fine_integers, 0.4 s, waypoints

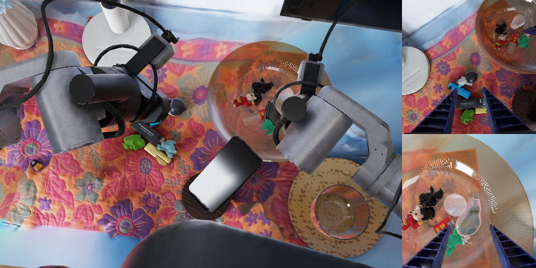R 453 -106 45, 46 3 -89, 6 -100 0, 67. L 387 161 151, 48 -26 -84, -47 -88 1, 45. Camera 141 16 878, 25 7 -97, 26 -97 0
45297,-10631,4543,-30369,-841,-7339,6730,38663,16079,15082,28000,-6931,8229,4491

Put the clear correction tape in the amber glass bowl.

43478,-10785,11686,-30349,-843,-7285,7389,38661,16079,15080,28001,-6937,8226,4512
